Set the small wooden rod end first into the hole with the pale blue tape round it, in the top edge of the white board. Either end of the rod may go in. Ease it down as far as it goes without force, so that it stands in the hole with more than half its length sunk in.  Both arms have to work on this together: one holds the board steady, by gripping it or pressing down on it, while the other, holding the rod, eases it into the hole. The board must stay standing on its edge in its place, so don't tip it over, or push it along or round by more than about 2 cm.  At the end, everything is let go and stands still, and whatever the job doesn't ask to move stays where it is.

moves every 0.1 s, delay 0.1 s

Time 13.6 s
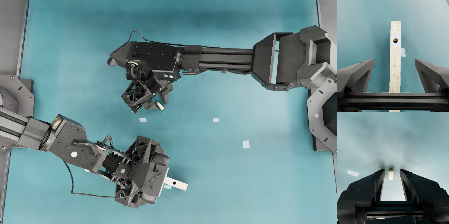C578 R496700299520595477578499563022 L498687249556580481467500405063

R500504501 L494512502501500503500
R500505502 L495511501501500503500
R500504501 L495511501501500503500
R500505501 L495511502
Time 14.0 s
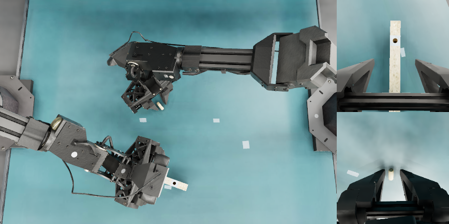C578 R496700299520595477578499563022 L498687249556581481467500406063

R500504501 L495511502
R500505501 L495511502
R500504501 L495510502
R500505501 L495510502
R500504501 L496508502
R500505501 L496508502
